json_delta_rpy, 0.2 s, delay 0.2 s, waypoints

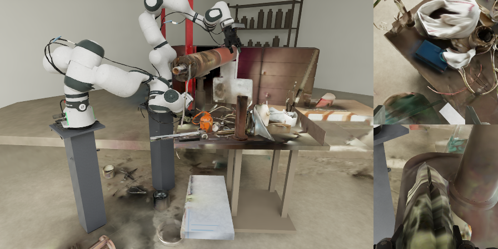R 318 211 28, -44 70 -56, 79 60 12, 55. L 352 648 386, 47 -2 -88, -1 -100 1, 89. Camera 1351 -770 505, -68 65 -35, 69 72 0

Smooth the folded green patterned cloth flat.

{"right": {"position": {"x": 6.1, "y": -2.6, "z": 8.5}, "rotation": {"roll": 3.9, "pitch": -5.6, "yaw": -0.1}, "grip": 0.61}}
